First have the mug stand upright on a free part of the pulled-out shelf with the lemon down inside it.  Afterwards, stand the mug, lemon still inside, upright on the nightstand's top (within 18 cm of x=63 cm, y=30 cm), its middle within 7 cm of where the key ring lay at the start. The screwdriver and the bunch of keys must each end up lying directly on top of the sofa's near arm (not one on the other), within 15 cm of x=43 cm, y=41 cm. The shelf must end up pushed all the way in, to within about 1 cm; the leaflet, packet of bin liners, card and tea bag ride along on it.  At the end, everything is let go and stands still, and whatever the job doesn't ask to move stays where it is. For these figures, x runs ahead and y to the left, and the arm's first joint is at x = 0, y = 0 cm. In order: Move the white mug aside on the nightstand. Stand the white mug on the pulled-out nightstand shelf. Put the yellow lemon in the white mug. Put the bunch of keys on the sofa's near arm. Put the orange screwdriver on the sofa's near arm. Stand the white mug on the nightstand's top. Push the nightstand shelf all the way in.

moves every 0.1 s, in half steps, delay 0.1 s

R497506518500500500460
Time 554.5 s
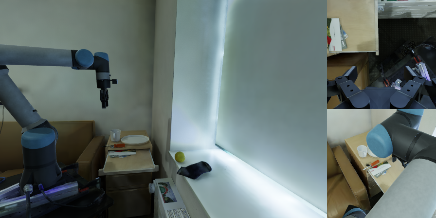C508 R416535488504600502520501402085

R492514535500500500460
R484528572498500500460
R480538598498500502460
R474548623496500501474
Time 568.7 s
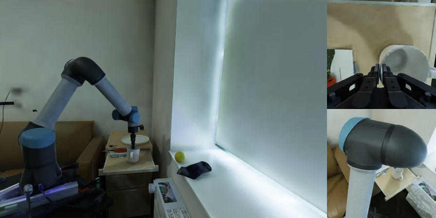C508 R445617546501600493522492403006

R500500500500500500525
R500500500500500500525
R500500500500500500516
hold
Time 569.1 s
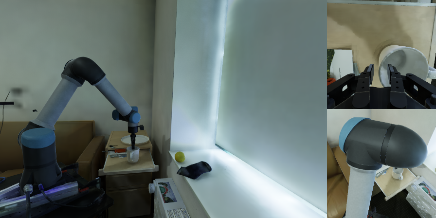C508 R445617545501600492522492403029

hold
hold
R500482500
R500464500
R513426494500504500500
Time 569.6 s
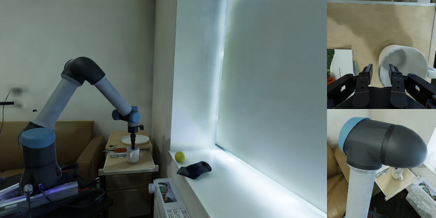C508 R445615545501600492522492403031

R524400488
R560410469502530498500
R586440455503550496500
R608468445503568496540
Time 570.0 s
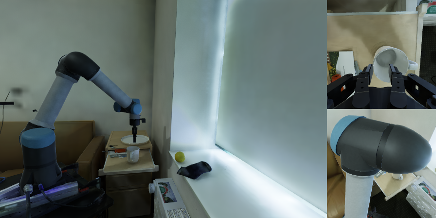C508 R451602542501600492512492401031

R610474445503568496540
R611478443505568497540
R611482441504568499540
R611484441504568499531
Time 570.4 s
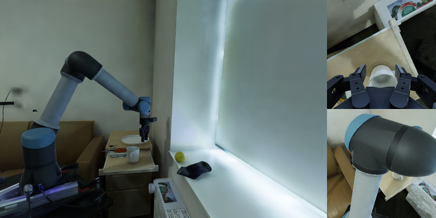C508 R468598532500600494474494404054

R611484441502568498519
R609486441502568498508
R609484441502568498500
R611486441502568498500
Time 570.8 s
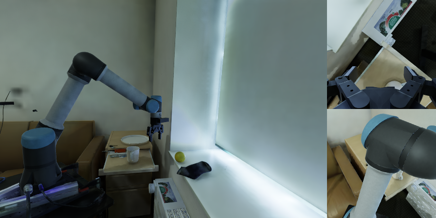C508 R488595521499600496437496423085

R611484441503566496500
R611486441502566498500
R609486441504568499500
R602488446502564498500
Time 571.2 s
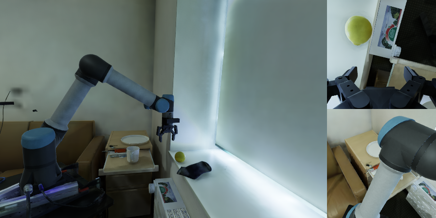C508 R511592509499600498408498461085

R596488449502560498500
R571490463502542498500
R551492474502530498500
R522498489500514500500
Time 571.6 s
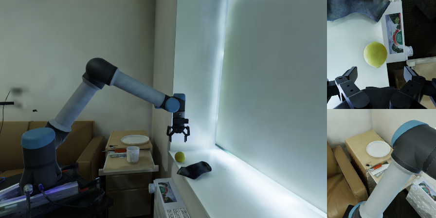C508 R525590501499600500400499492085

R511498496500506500500
hold
hold
hold
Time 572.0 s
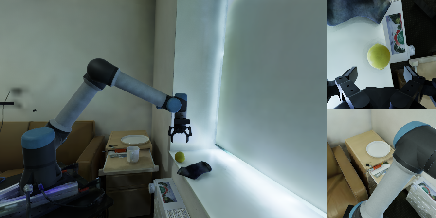C508 R528590500500600500400500497085

hold
R502512498500492500500
R504524499500482500500
R506550499500466500500
R507570497500458500500
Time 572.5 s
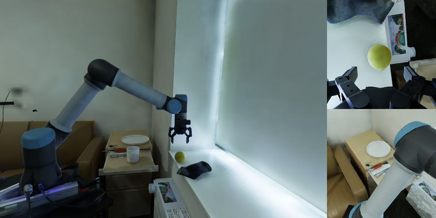C508 R529592500500600500401500490085

R505582497500470500500
R502582498500486500500
R498558500
R498538500
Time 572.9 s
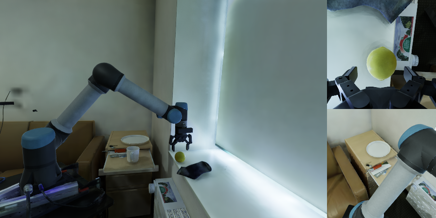C508 R530605500500600500403500474085

R496516499
R498510500
R496506499
R498504500
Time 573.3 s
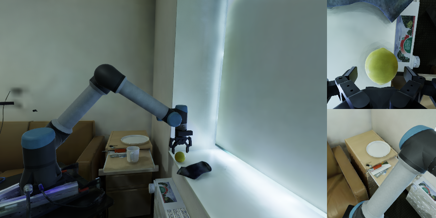C508 R530608499500600500403500474085

R498504500500500502460
R498502500500500502460
R500502500500500500460
R500500500500500500460
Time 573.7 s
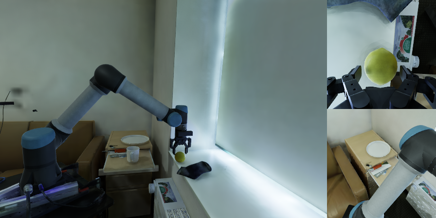C508 R529609499500600500403500474063

R500500500500500500460
R498500500500500500460
R500500500500500500460
R500500500500500500460
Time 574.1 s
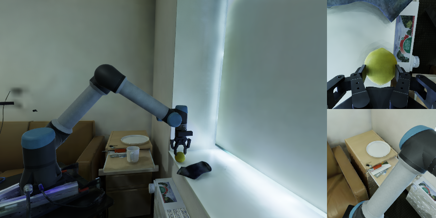C508 R529609499500600500403500474051

hold
hold
hold
R498482500
R496464501
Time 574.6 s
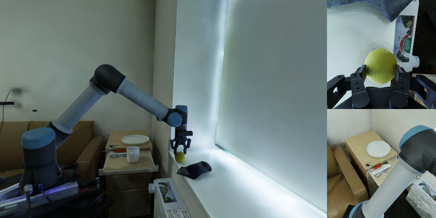C508 R529608499500600500403500474051

R465444517
R436434530
R397450548500502498490
R380474555
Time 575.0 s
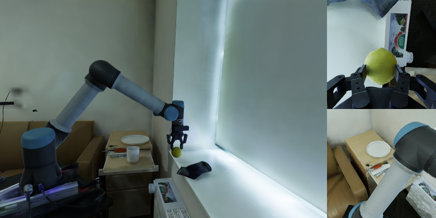C508 R522600503499600500403499474050

R366492561500504500490
R369490560
R371488560
R369490560
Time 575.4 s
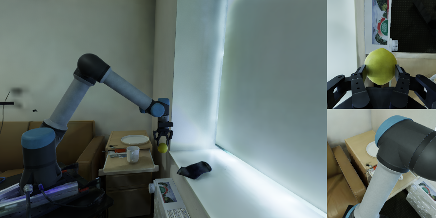C508 R501598512499600500403499476050

R369492560500502498490
R369492560
R369492560500504498490
R369490560
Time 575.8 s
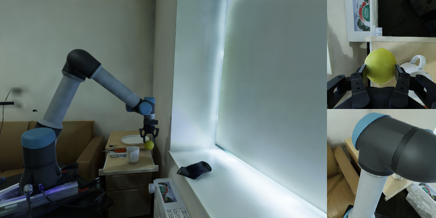C508 R474597524499600500403499477050

R376492555
R384492552
R415494539500502500490
R441494527
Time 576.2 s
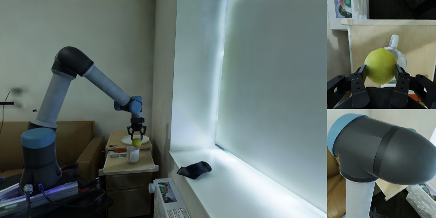C508 R452597533500600500402500478050

R476494512
R489496504
hold
hold
